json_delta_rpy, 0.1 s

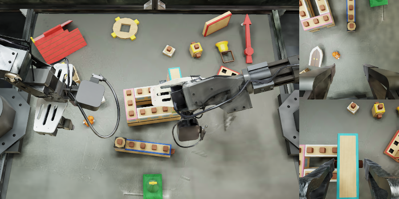R 59 -59 149, 49 5 -87, 15 -99 3, 47. L -42 190 202, -6 -22 -97, -99 13 3, 47. Camera -267 12 839, 38 0 -92, 1 -100 0

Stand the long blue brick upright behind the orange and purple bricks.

{"right": {"position": {"x": -1.6, "y": 0.7, "z": 4.5}, "rotation": {"roll": 0.3, "pitch": -0.1, "yaw": 0.2}, "grip": 0.87}, "left": {"grip": 0.87}}
